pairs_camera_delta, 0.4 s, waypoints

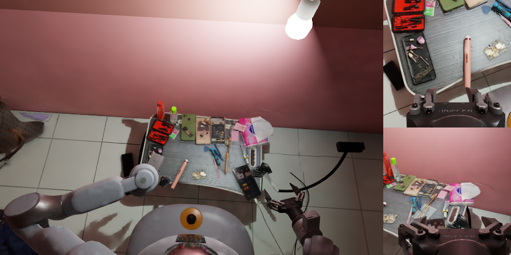R 331 229 1082, -20 -50 85, 97 -21 10, 102. L -132 216 1193, 8 18 98, 91 38 -15, 56. Camera 1309, 1 -40 -92

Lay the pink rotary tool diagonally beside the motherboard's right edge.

L: position x=+55 y=+14 z=+50 rotation rx=-12.7 ry=-3.9 rz=+4.4 grip=-13
